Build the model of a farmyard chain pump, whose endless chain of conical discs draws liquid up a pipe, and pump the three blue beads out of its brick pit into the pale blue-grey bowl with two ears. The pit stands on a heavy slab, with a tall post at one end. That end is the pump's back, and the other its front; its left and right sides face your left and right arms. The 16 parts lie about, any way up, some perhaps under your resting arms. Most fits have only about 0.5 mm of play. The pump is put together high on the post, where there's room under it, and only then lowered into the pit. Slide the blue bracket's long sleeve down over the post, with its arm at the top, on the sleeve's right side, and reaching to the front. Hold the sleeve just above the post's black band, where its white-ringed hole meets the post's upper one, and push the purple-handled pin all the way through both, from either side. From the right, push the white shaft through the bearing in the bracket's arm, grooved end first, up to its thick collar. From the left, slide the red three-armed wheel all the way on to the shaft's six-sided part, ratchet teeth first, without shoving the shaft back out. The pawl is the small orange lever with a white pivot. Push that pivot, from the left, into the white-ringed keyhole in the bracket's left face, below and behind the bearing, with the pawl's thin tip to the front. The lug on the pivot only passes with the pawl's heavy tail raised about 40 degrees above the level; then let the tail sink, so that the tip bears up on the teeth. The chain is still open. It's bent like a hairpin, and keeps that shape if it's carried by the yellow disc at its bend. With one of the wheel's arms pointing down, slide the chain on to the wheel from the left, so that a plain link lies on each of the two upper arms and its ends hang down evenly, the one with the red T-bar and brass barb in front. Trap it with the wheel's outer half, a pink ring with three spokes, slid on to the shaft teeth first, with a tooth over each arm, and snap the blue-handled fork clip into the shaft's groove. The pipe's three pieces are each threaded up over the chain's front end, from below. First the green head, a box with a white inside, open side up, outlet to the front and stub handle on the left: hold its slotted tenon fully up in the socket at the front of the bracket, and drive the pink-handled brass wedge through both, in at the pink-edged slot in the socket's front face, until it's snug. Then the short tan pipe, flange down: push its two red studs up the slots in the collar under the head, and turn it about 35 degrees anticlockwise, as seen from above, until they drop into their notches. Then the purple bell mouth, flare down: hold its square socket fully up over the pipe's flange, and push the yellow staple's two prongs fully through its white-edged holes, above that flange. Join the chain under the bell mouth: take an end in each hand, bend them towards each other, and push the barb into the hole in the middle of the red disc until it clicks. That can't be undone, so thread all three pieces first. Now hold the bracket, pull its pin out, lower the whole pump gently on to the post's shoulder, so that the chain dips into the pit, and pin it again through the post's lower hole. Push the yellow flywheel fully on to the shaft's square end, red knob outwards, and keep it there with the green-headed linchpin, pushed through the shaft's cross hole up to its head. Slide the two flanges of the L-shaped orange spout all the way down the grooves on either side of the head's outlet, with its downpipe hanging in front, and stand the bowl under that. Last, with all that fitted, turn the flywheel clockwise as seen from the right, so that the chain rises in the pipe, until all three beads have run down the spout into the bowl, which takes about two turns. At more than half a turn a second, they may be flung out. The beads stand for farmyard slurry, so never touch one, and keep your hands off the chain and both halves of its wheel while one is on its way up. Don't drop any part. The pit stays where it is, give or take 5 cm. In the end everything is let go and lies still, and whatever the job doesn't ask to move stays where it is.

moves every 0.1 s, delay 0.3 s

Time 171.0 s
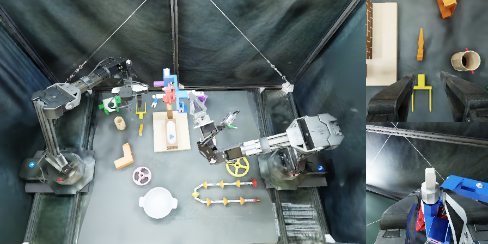C565 R506664356466457584493590543024 L447736377504585448400499491034

L506513495501503500500
L504512493500503500500
L503511492
L502510493
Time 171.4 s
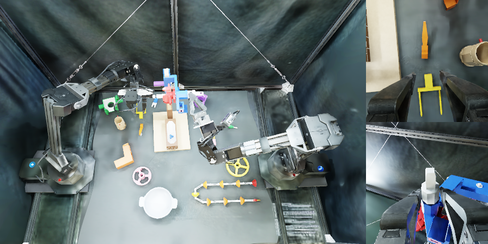C565 R506664356466457584493590543024 L450743378500586449400500498034

L503509492500502501500
L503509492
L503508493500503501500
L502506494
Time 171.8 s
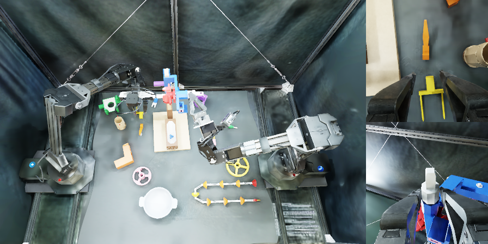C565 R506664356466457584493590543024 L451746377500586449400500500034

L501503495
L501502495
L501501495
L501501496
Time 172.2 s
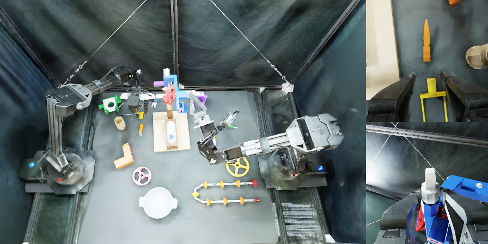C565 R506664356466457584493590543024 L451748376499586449400499501034

hold
hold
hold
hold
